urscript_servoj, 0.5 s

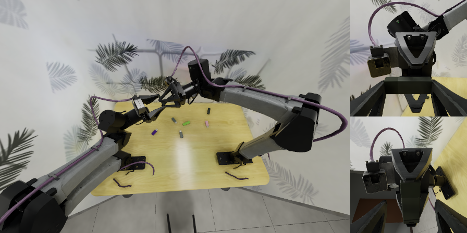R joints 43 95 76 -9 -65 52, 205 88 312, -35 92 -19, 27 -10 -96, 59. L joints -22 51 14 56 43 -1, 209 104 311, 39 -89 25, -87 -44 -22, 54. Camera -46 61 645, 48 -5 -88, -5 -100 3
servoj([0.7447, 1.6549, 1.3336, -0.1584, -1.1411, 0.9062]) # right
rq_move(88) # right
servoj([-0.3804, 0.8851, 0.2509, 0.9847, 0.7434, -0.0153]) # left
rq_move(102) # left

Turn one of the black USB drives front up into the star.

servoj([0.7513, 1.6400, 1.3209, -0.0833, -1.1239, 0.9144]) # right
rq_move(89) # right
servoj([-0.3811, 0.8485, 0.2557, 0.9882, 0.7498, 0.0090]) # left
rq_move(120) # left
